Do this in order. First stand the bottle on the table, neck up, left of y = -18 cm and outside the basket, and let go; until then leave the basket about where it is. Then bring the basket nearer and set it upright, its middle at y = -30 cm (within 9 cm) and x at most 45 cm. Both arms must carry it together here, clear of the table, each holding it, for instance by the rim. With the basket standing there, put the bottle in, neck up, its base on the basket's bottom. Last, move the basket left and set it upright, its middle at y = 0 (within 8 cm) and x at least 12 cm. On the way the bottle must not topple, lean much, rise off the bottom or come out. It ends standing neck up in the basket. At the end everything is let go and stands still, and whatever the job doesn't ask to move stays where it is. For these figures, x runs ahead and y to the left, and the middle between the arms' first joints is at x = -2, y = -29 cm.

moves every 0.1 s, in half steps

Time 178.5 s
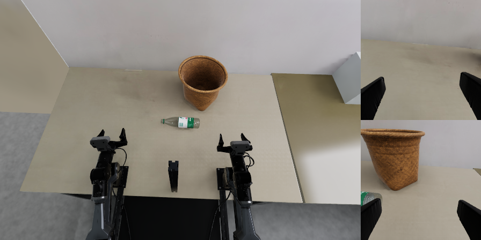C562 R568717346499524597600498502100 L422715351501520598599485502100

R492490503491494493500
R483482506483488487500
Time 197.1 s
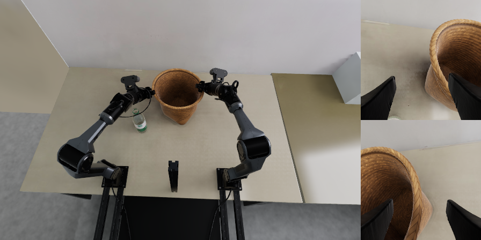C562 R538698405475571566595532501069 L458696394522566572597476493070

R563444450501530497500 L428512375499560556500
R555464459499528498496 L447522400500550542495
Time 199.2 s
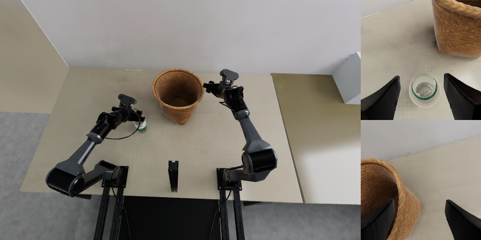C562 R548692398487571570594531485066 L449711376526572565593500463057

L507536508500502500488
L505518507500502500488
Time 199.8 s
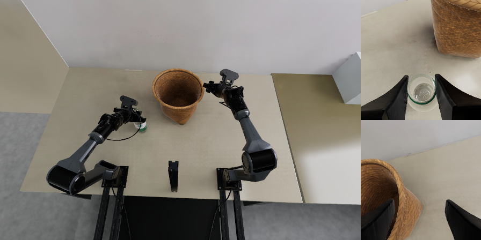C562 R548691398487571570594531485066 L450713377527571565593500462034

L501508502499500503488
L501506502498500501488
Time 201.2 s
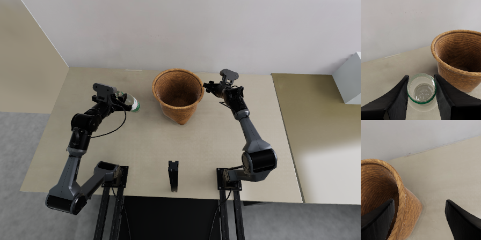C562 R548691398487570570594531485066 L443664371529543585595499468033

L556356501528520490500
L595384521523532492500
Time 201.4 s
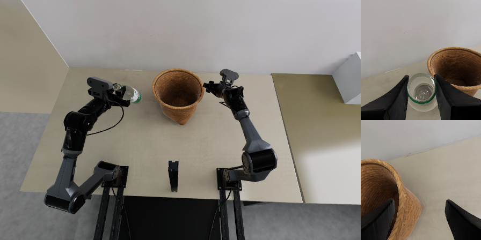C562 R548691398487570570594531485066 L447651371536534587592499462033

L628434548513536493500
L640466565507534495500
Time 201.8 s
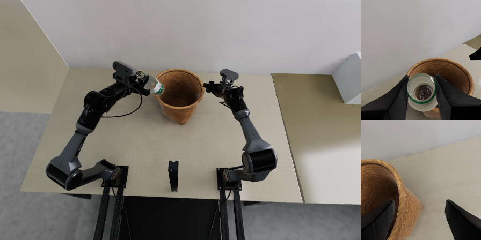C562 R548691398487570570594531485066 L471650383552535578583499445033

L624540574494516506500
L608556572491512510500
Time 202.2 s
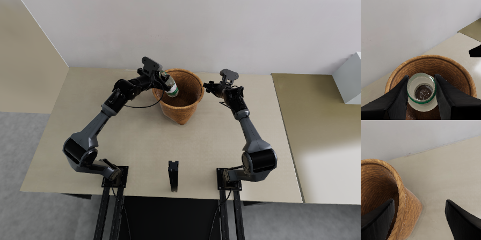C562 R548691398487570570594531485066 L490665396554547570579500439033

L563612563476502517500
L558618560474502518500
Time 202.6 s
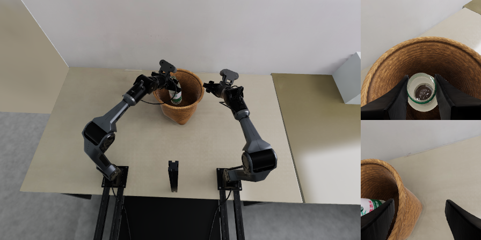C562 R548691398487570570594531485066 L500688407547564561579500438033

L540610541478500516500
L529598528485500512500
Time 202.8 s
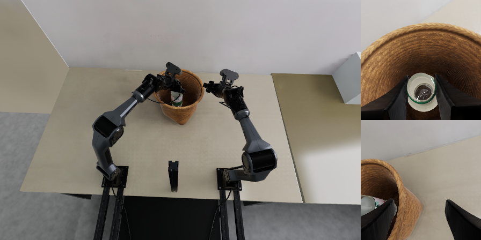C562 R548691398487570570594531485066 L503700410543571556579500438033

L515570512493500505500
L508546506
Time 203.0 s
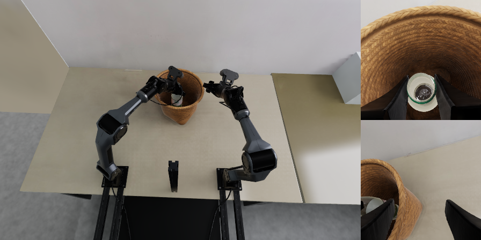C562 R548691398487570570594531485066 L504708411542574553579500438033

L505530502
L505520502505500496500
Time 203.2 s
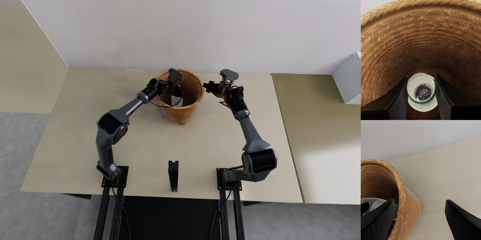C562 R548691398487570570594531485066 L504711411542573554579500438033

L505506502505500496500
hold
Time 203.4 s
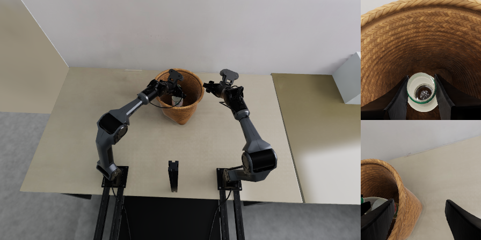C562 R548691398487570570594531485066 L504712412543572555579500438033

hold
L499498496
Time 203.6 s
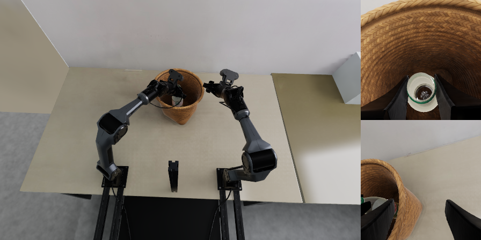C562 R548691398487570570594531485066 L504712412543572555579500438033

L499498496
L499498496
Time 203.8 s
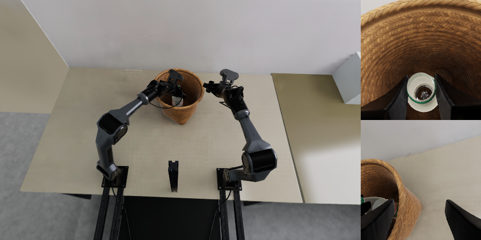C562 R548691398487570570594531485066 L504712412543572555579500438033

L499498496
hold
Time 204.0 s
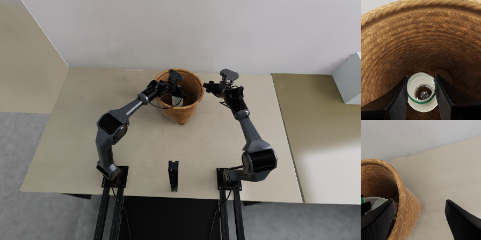C562 R548691398487570570594531485066 L504712412543571555579500438033

hold
hold
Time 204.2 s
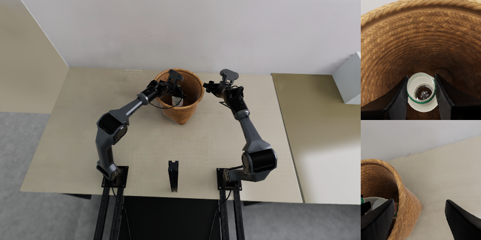C562 R548691398487570570594531485066 L504712412543571555579500438033

L499498498498500501538
L499498498498500501538
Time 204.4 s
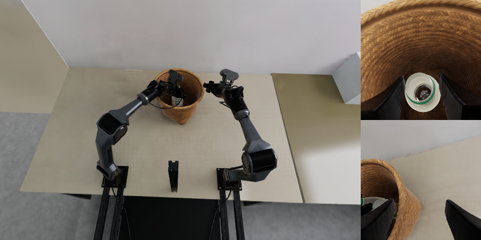C562 R548691398487570570594531485066 L504712411543572555579500438055

L500498500500500500525
L501496502500500500505
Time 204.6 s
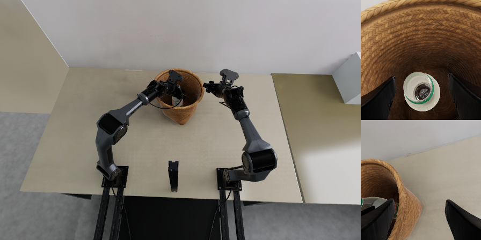C562 R548691398487570570594531485066 L504712411543572555579500438070

L501494502
L501494502
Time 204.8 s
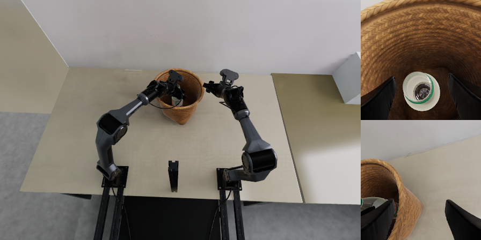C562 R548691398487570570594531485066 L504712411542572554579500438070

L501494504
L497468499
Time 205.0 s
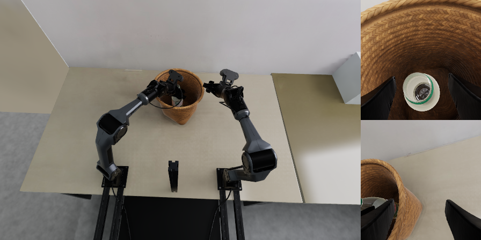C562 R548691398487570570594531485066 L504711411542572555579500438070

L494446496
L466416493498490494500
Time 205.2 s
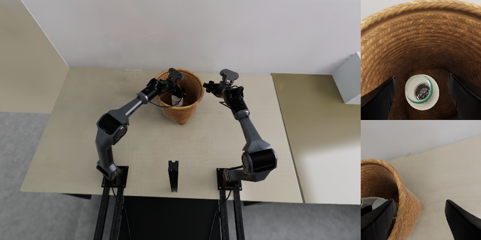C562 R548691398487570570594531485066 L504708411542573554579500438070

L438390493493480487500
L393408504487460477500
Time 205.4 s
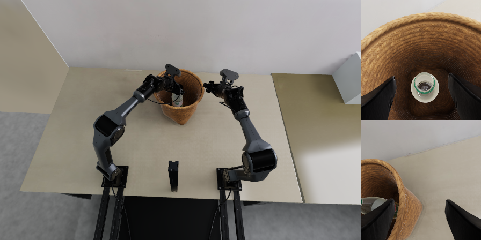C562 R548691398487570570594531485066 L499699410541572556582497443070

L357440517482444468500
L347486523481438464494
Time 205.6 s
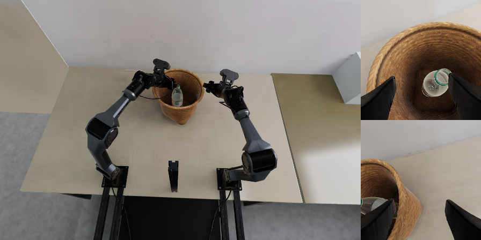C562 R548691398487570570594531485066 L487694412538571559590487458068

L352520521479438465494
L388530519485450471493
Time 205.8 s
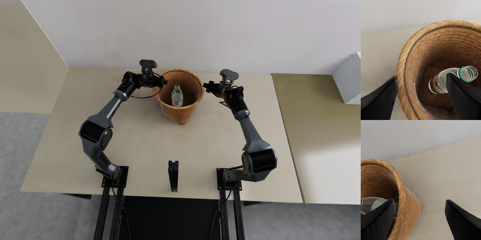C562 R548691398487570570594531485066 L474696413533572561594478475064

L419524516491460476500
L455508512499476485500
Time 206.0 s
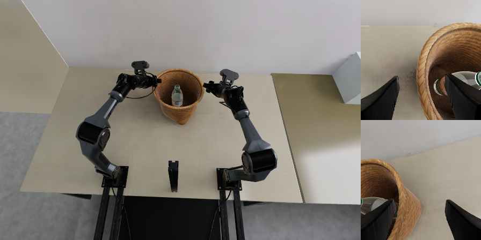C562 R548691398487570570594531485066 L468699415530573562595472486061

L481498507503488490500
L495492504504496494500
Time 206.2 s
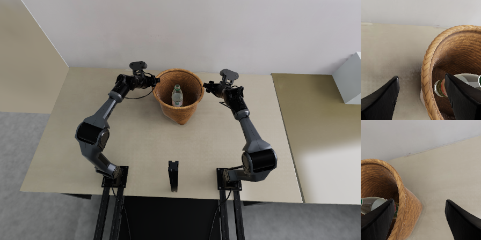C562 R548691398487570570594531485066 L467699415530572563595471489061

L497492503
L498492501
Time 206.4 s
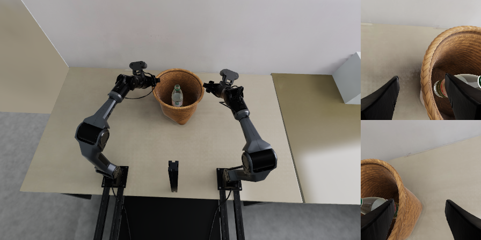C562 R548691398487570570594531485066 L467699415530572563595470489061

L498494501
L499494503
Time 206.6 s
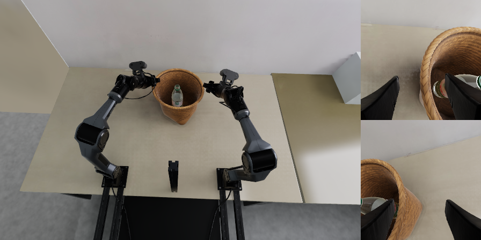C562 R548691398487570570594531485066 L467699415531571563595469489061

L499496503
hold
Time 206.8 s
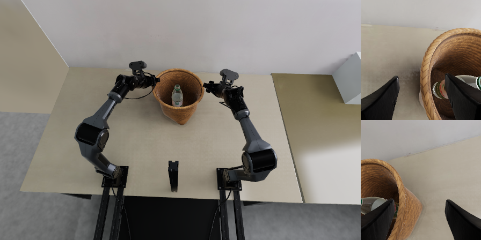C562 R548691398487570570594531485066 L467698415531571564594469489061

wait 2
R480510503500500500495 L505510502
R458520509500500500495 L513520506
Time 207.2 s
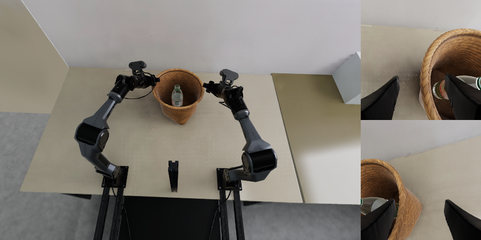C562 R546691398488570570594531485063 L467698415531570564594469489061

R441538519500500500490 L520532510500500500494
R434556528500500500492 L524544513498500501494
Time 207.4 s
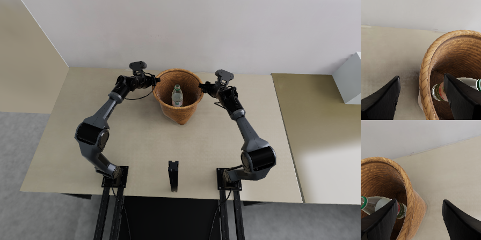C562 R541693399487570570594532485056 L468700416531569565594468489057

R444572535500500500488 L527556516497502503488
R458584536500500500488 L525560517497502503488
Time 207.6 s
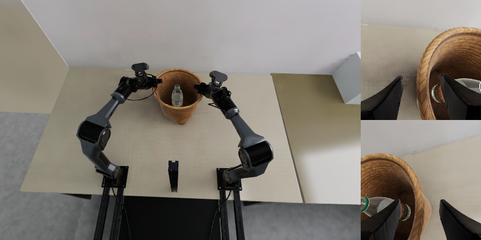C562 R536699402487570571594532485048 L470703417531570565594468489048

R474580533498500501488 L520552514499502503488
R481572530497498499491 L517544513499502503491
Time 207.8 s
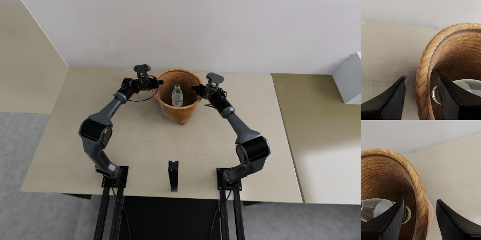C562 R534704405487570570594532485039 L471707418531570565594468489040

R488548519499498498488 L512528509499500503488
R493530509499498498488 L508518504499500503488
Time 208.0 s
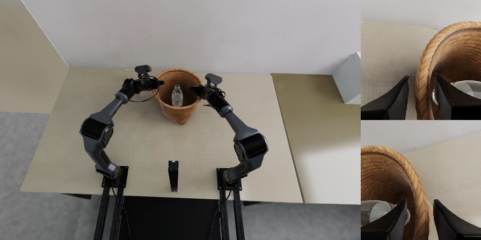C562 R534707406488570571594532485031 L471708419531570565594468489031

R496518501499498498488 L504514501497502503488
R498516501497498499488 L504514501497502503488
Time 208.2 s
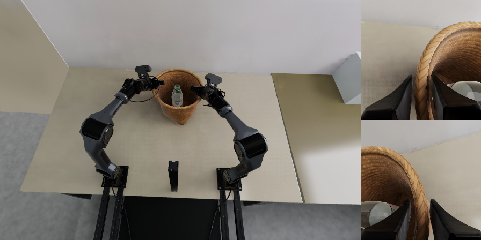C562 R534707407488569571594532485022 L472708419531569565594468489022

R497516499497498499488 L504514501497502503488
R497516499497498499489 L504514499497502503489
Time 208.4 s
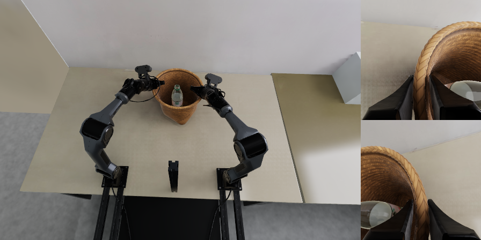C562 R534707407487569571594532485017 L472708419531569565594468489020

R497516499497498499490 L502514499497502503494
R499514498497500499494 L502512499497500503494
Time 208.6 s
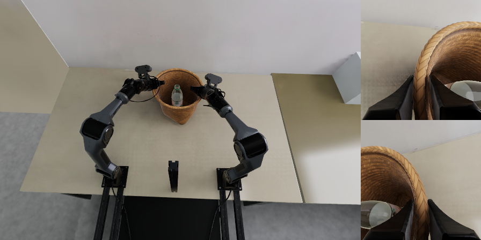C562 R534707407487569571594532486017 L472708419531569565594468489020

R499514498496500499494 L502512499499500503494
R497500499496500499494 L499498498499500503504
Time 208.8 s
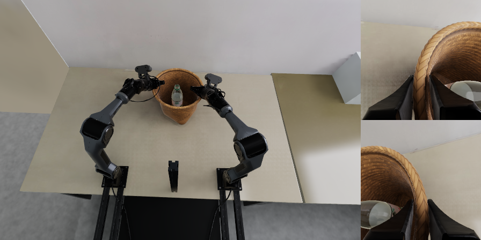C562 R534707407487569571594532486017 L472708419531569565594468489020

R497484497496500499504 L497484497
R480468497 L480468492
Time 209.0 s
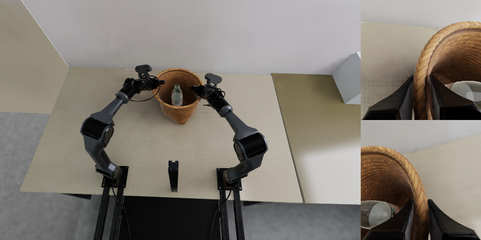C562 R533707407487570571594531486017 L472708419531570564594468490020

R463454492498496501500 L462454484499498503500
R433456490499494503500 L432458476501494502500
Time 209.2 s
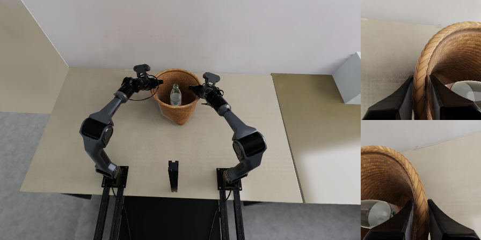C562 R531706406487572569594530486017 L468708418529572563595469492020

R412460491501490504500 L410460468503492501500
R396462495506490504500 L397464467506492500500
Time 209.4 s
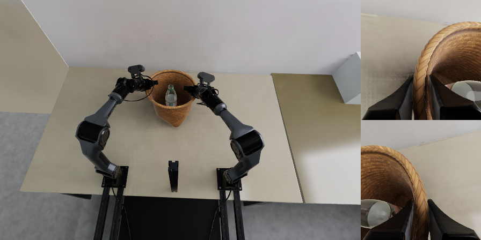C562 R523706405485573567595530489017 L460707415527574562595470496020

R394462495508488504500 L395466468510490499500
R394462495508488504500 L395468468510490499500
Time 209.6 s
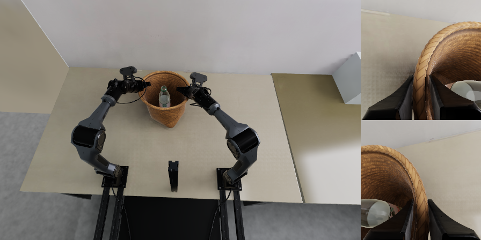C562 R514706404482573566595530492017 L451707413524574562595470499020

R397460497508490504500 L395468468510490499500
R397460497508490504500 L397466469512490498500
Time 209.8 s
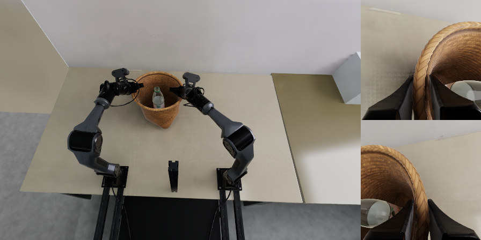C562 R505706404480573565595530495017 L442707410522574563595470502020

R397460497508490504500 L399468466510490499500
R397460497508490504500 L399466466511490500500
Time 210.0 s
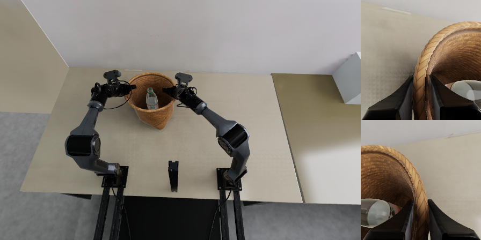C562 R496706403478573565595530499017 L433707407520574564595470505020

R397460497508490504500 L399468466511490500500
R397458497508490504500 L399468466511490500500
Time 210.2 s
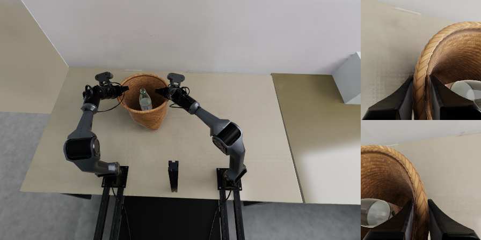C562 R487706403476573564595530502016 L424707404518574565595470509020

R399458496508490504500 L399468466511490500500
R401458495508490504500 L403468467511490500500
